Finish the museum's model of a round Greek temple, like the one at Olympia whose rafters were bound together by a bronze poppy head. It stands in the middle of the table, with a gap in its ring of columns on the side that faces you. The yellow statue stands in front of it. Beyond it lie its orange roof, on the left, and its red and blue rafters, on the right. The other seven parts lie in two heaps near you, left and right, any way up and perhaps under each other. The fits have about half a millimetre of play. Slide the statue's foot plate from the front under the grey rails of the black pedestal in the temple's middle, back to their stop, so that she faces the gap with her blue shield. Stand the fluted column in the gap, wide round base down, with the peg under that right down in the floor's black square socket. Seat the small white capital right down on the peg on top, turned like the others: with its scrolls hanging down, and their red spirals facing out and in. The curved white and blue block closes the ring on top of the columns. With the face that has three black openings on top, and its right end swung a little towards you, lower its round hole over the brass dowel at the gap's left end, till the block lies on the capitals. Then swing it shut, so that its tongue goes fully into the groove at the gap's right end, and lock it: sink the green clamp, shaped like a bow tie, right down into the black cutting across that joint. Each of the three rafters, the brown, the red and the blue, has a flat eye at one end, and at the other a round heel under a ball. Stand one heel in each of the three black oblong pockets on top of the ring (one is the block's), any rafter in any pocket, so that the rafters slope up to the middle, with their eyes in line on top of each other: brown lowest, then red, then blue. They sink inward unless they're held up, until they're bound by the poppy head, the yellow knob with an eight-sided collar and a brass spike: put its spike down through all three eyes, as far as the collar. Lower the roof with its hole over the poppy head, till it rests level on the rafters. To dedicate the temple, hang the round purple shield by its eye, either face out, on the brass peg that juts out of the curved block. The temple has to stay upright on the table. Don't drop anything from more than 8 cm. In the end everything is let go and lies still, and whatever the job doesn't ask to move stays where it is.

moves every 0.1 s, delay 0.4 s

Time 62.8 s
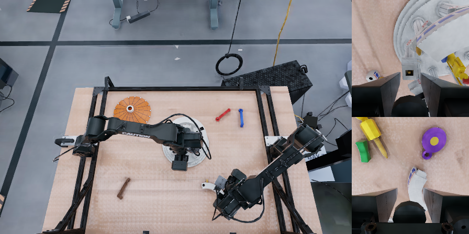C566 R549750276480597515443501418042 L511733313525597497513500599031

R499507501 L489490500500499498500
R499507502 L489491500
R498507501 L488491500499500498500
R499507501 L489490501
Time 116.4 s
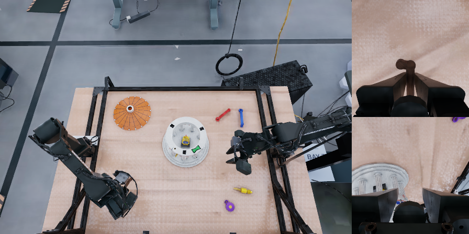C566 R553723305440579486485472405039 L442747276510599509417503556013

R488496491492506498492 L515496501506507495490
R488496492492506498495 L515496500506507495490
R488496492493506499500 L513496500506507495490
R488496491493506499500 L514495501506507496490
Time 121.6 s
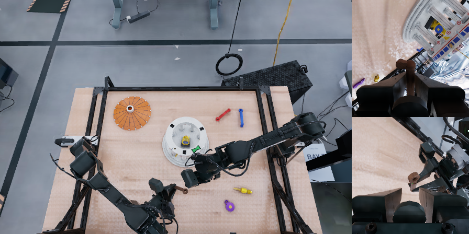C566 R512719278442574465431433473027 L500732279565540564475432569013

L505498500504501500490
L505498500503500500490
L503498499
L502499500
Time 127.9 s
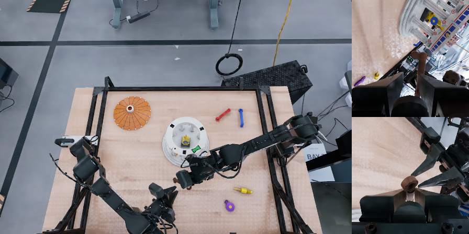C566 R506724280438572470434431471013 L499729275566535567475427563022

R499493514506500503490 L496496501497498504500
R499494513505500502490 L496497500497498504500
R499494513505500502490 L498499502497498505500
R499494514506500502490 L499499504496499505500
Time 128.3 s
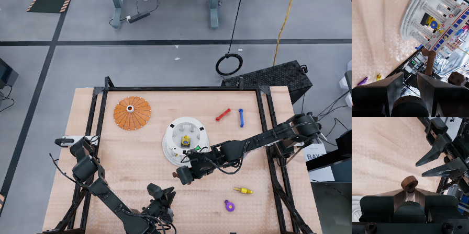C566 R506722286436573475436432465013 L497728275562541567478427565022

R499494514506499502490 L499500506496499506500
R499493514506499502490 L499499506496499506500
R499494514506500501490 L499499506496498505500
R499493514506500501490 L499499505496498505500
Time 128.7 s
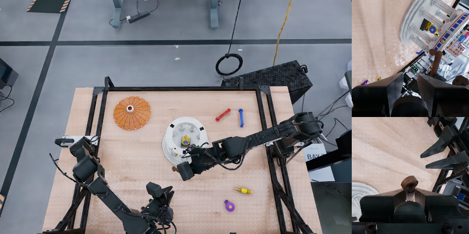C566 R506719291434572480438432460013 L496728276558548567480429568022

R499494515506500501490 L500499505496499504500
R499494515505500502490 L499499505496499504500
R499496515505500501490 L500499505496500504500
R499495514505500501490 L499500505495499505500
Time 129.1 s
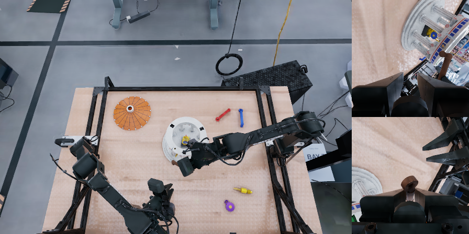C566 R505717296433573486439435454013 L496727278552555565484432571022

R499495515505500501490 L499499506496499505500
R500496515505500501490 L499499505496500505500
R499495513505500501490 L500498505496500504500
R499497514504500501490 L499499505496500503500
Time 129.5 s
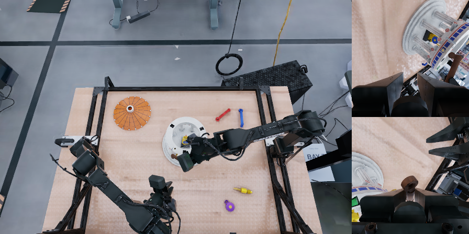C566 R505715302432573491440438449013 L495727280548562562488435575022

R499497515504500501490 L499499505495500503500
R500498515504500500490 L499499504495500504500
R500497515504499500490 L499499505495500504500
R500498514504499500490 L500498505495500503500
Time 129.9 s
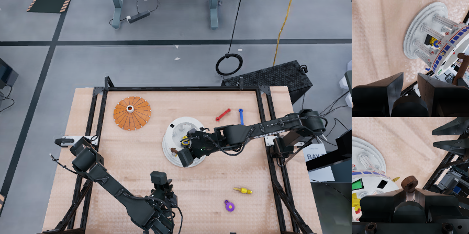C566 R505714308431572495441440445013 L495727282543568559490439578022

R499498515503500501490 L499498505496500503500
R499497514503500501490 L499499505496500503500
R500498514503500500490 L500499506495501503500
R500499514503500500490 L499500505495501504500
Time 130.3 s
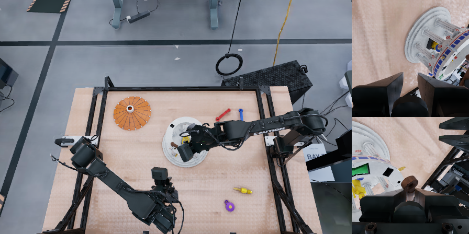C566 R505713314431573499441443442013 L495726284540574554493444583022

R500499515503500501490 L499499505495501503500
R500500515 L499499506495501503500
R500500515502499500490 L500499506495501503500
R499499514503500500490 L499499506495501503500
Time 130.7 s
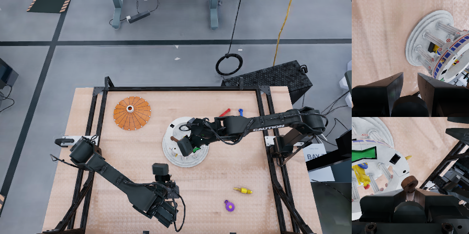C566 R505712320431572502441445440013 L495726287536579549496449586022

R500499514503500500490 L499499505495501502500
R500501513503500500490 L499499505494501502500
R499502515 L500499506494501502500
R499502515502500500490 L500499506494502502500
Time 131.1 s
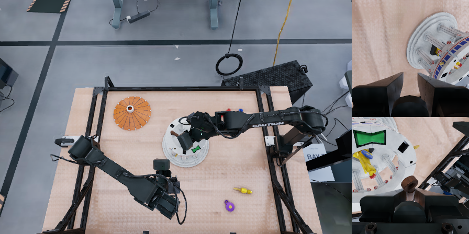C566 R505712326430572503442447438013 L494726289533584543499455589022

R500503515503499499490 L499499506494503501500
R500502515503499500490 L499498506494502501500
R500502515503500500490 L499498506494502502500
R500501509 L500499504496501501500
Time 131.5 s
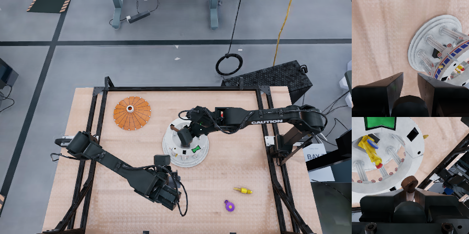C566 R505713332430572506442449437013 L494725291531588535501463593022

R500501503 L500498507494503498500
L500498511492506496500
L499497514490508496500
L500498507493505497500
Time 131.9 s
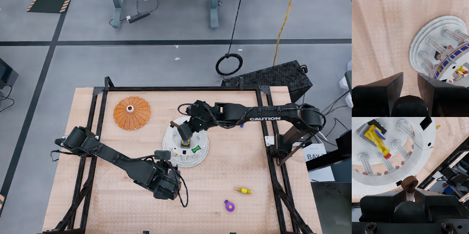C566 R505713337431572508442451435013 L493725294530591527504470595022

L499498507494504497500
L499498511492505496500
L499498515491507495500
L500498509493506496500
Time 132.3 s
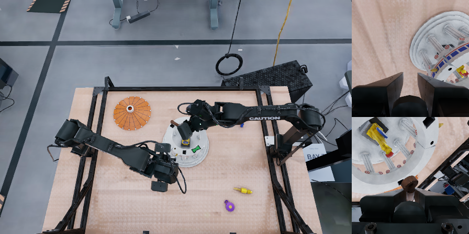C566 R505713337431572508442451435013 L493724298536592514511481598022

L499498509494505497500
L499498511493506496500
L500498514492507495500
L500498511493505496500
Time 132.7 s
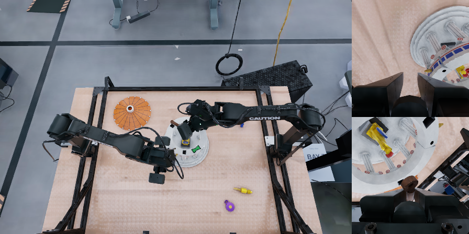C566 R505713337431572508442451435013 L493723302542591502517491598022

L499498511494505496500
L499497511493506495500
L499497513493507494500
L499497513494506495500
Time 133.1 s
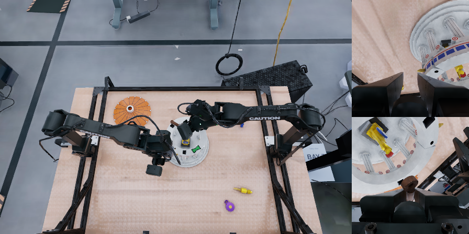C566 R505713337431572508442451435013 L492722307546588489524500597022

L499498513494505495500
L500498513494505495500
L499498514494505494500
L499498514494505494500
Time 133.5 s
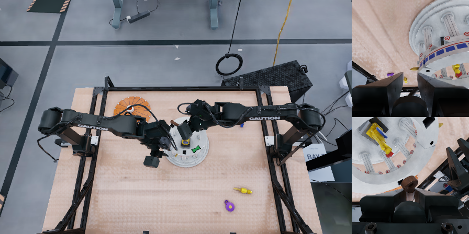C566 R505713337431572508442451435013 L492721312551583477531507595022

L500498509496504496500
L500498510497504496500
L500498512496504495500
L499499515495504494500
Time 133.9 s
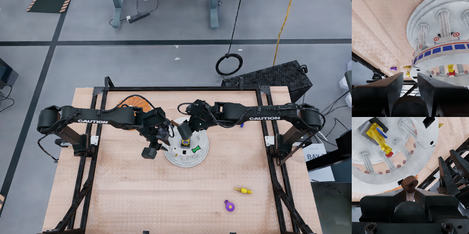C566 R505713337431572508442451435013 L491721318555576467538513592022

L499499514496505494500
L499499513496504495500
L500499513497504494500
L500499514497503494500
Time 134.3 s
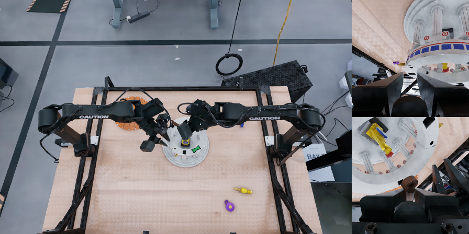C566 R505713337431572508442451435013 L491720322558570459543516589022

L499500514497504494500
L500499514497504494500
L500500515497504494500
L500500511498502496500
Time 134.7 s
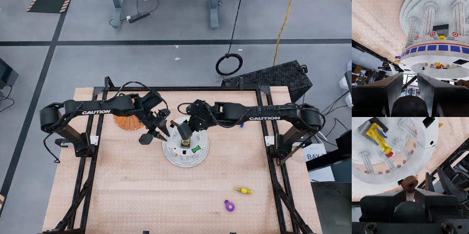C566 R505713337431572508442451435013 L491719328561563453549516585022

L500499510499502495500
L500499510499502494500
L499499513499501493500
L500500511500501494500
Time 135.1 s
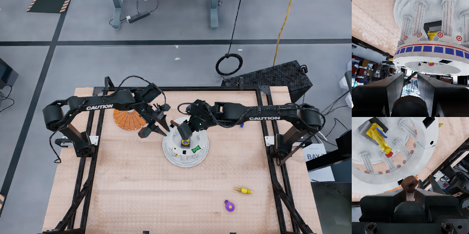C566 R505713337431572508442451435013 L491719333564556447555515582022

L500500510500501495500
L500500509500502495500
L500499508499501495500
L501499507500501495500
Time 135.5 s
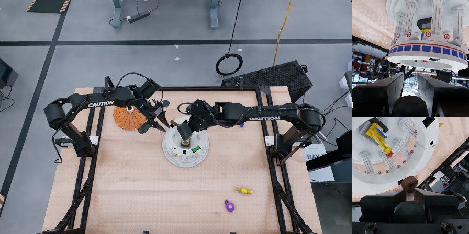C566 R505713337431572508442451435013 L491719338568550446557512582022

L500500506500501496500
L500500506500500497500
L500499506500500497500
L500500505500500497500
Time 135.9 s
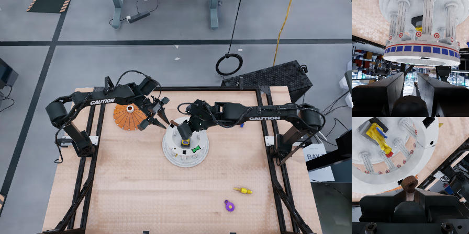C566 R505713337431572508442451435013 L491719341570545445559508581022

L500500505500501497500
L500500505500501497500
L500499505500500497500
L500499505500500497500
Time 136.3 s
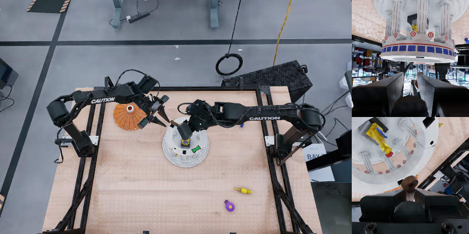C566 R505713337431572508442451435013 L491719343572542444559505580022

L500500505500500497500
L500500505500501497500
L500500505500501497500
L500500505501500497500
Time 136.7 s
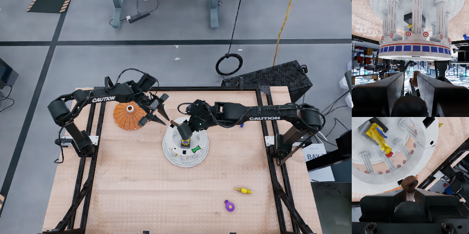C566 R505713337431572508442451435013 L491719345573539444560503580022

L500501503
hold
hold
hold
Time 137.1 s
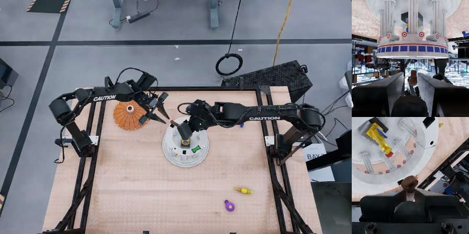C566 R505713337431572508442451435013 L491719347574536444561500580022

R499503499
R499507500500499501490
R500510500
R501509501
R500506500500499500490
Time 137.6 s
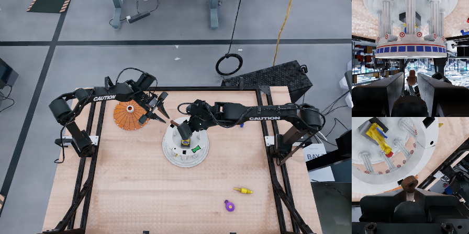C566 R505714337431572508442451435013 L490719347575536444560499580022

R500505499
R500505500
R500506500
R500506501
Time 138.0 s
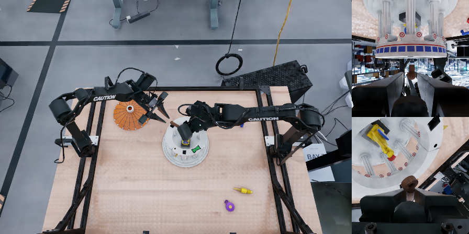C566 R504717337430571508443451434013 L490719347575536444560499580022

R501506500501500500490
R501505501
R501504501
R500504500
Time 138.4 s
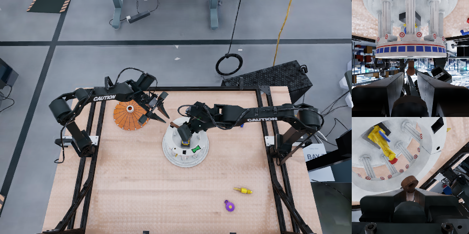C566 R504719337430571507443451434013 L490719347575536444560499580022

R500506500
R500504500
R501505500
R501505500
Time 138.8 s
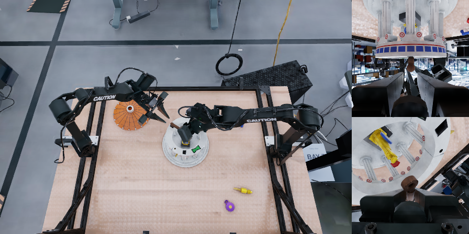C566 R504720337430571508444451433013 L490719347575536444560499580022

R501506501
R501505500
R500503500
R500502500
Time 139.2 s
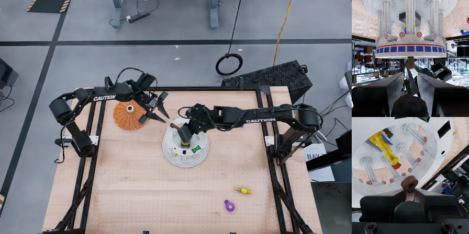C566 R504721337430571508444451433013 L490719347575536444560499580022

R500502500
R500503500
R500502501
R501502501
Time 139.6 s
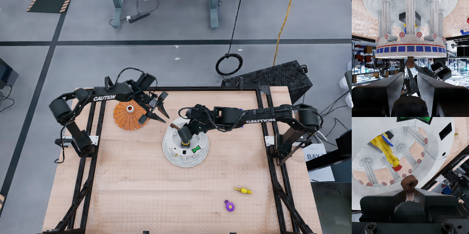C566 R504722337430571507444451433012 L490719347575536444560499580022

R500502500
R500503500
R500502501
R501502501
R501502500
R500503500
R500503501
R501502501
R500502500
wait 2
L508503495
L515506490
L511505491
L509505494
L509505493
L510505492
L507504495
L506504497
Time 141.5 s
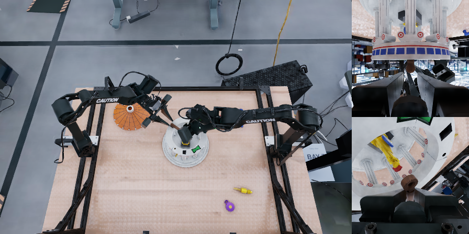C566 R504722337430571507444451433012 L495721344575536444560499580022

L505503497
L504502497
L504502497
L504503497
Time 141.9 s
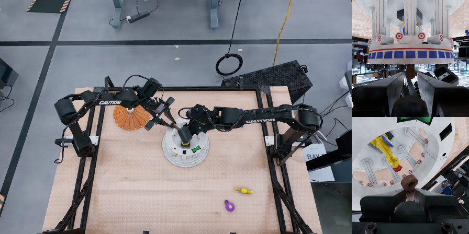C566 R504722337430571507444451433012 L498722342575536444560499580022

L504502497
L504501497
L502502499
hold
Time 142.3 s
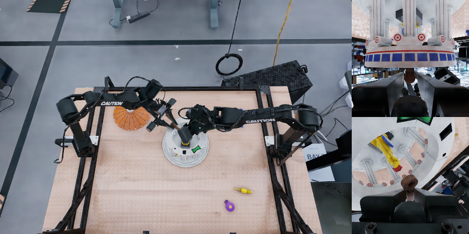C566 R504722337430571507444451433012 L500723341575536444560499580022

L500500500499500500478
L500500500499500500478
L500501500500500500488
L500500501500500500488
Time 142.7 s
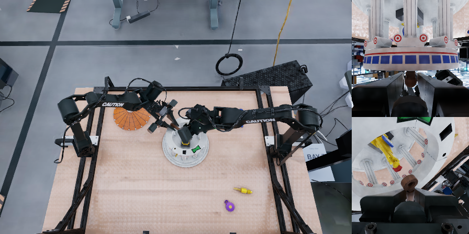C566 R504722337430571507444451433012 L501724340575536444560499580022

L500500500500501500488
hold
hold
hold
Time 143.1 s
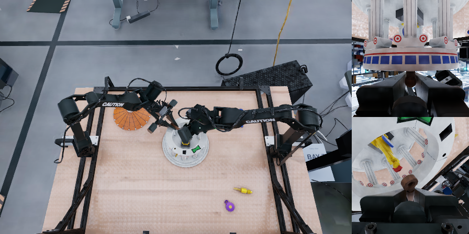C566 R504722337430571507444451433013 L501724340575536444560499580013

hold
hold
R500500501500500501514
R500500501500500501511
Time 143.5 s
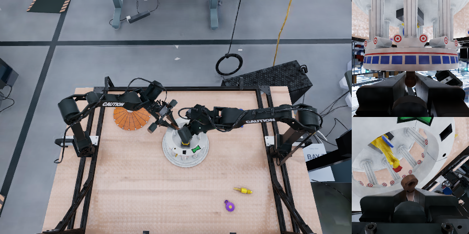C566 R504722337430571507444451433012 L501724340574536443561500579013

R500502500500500500509
hold
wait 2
R505496500
R509491499
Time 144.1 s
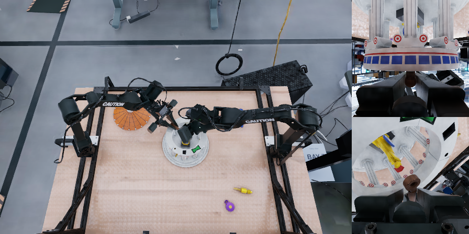C566 R504723337430571507444451433022 L501724340574536443561500579013

R511489499
R510490499
R508493498
R509494502503498498500
R512496505505496496500
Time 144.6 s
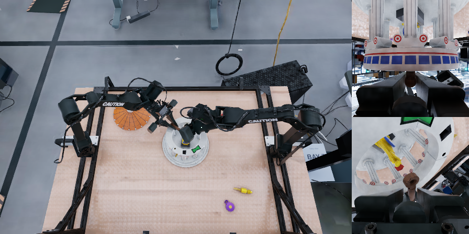C566 R507720337430571508444451433022 L501724340574536443561500579013

R513496507506495495500
R513496506506495495500
R509497504505497497500
R509500505505496497506
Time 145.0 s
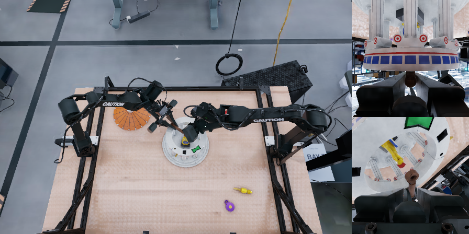C566 R511718337431572508444455430022 L501724340574536443561500579013

R510500507506494495506
R512501509507493494500
R510500506506494495500
R510501507506494495500
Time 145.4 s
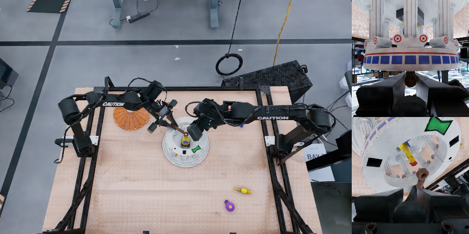C566 R515717339435575509446463424024 L501724340574536443561500579013

R511501508506493495500
R512501509507493495500
R511502506506494495500
R510502507505494495500
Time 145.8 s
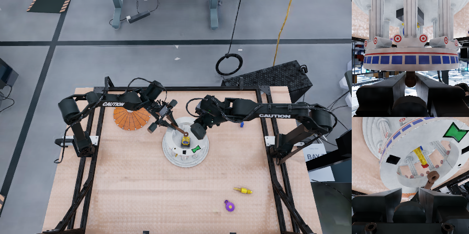C566 R520717342440579510451474417027 L501724340574536443561500579013

R511504508505493494500
R511504509506493495500
R511505508506494495500
R511505508505494495500
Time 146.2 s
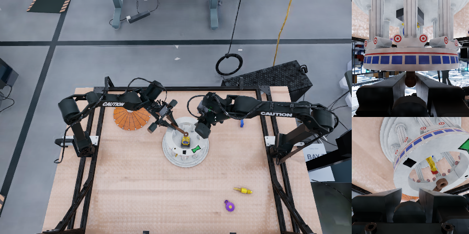C566 R524718346445583512457484411027 L501724340574536443561500579013

R511506508504493494500
R511508508504493494500
R510507507505493495500
R507506505503495497500
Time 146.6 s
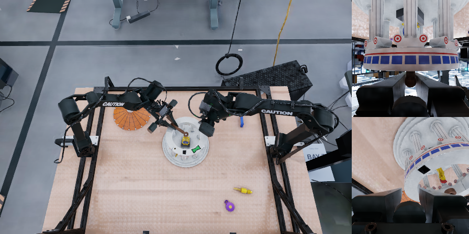C566 R529720349450586513465494406027 L501724340574536443561500579013

R508505505503495496500
R509506506503494496500
R510508508503493495500
R510508508503492495500
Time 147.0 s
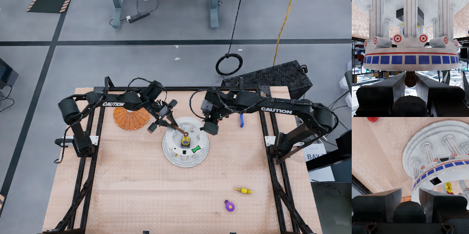C566 R533723352455588513474501403027 L501724340574536443561500579013

R509507506502494496500
R509507505502494496500
R509507506502494495500
R510508507502493495500
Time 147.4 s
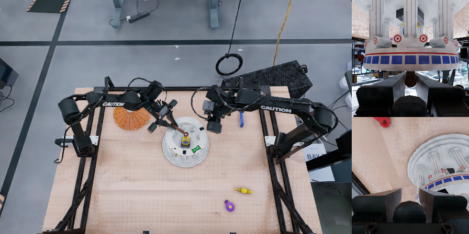C566 R537725355459590513483506402027 L501724340574536443561500579013

R511508507502493495500
R509507506502494496500
R509506506501493497500
R510508506501492496500
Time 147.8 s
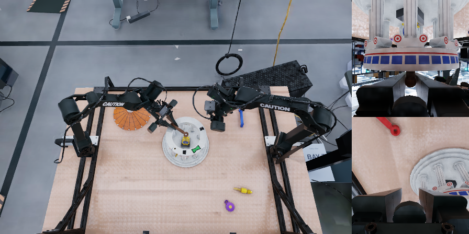C566 R540728357464593512492509401027 L501724340574536443561500579013

R511508507501492496500
R510508507501492495500
R509507506501494496500
R509507506501493497500
